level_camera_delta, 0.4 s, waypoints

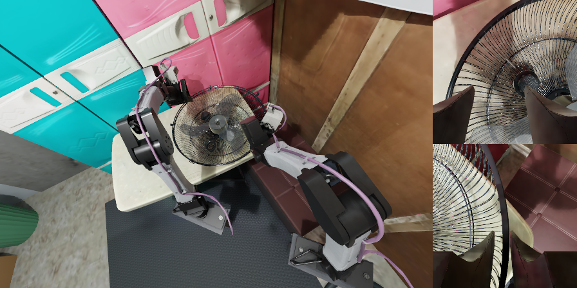R 52 663 392, 23 57 79, 87 24 -42, 18. L -284 584 579, 23 71 67, 97 -18 -14, 58. Camera 730, -19 86 47, 98 22 0

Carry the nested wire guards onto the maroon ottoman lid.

R520499496498501492482 L436503502515527493493
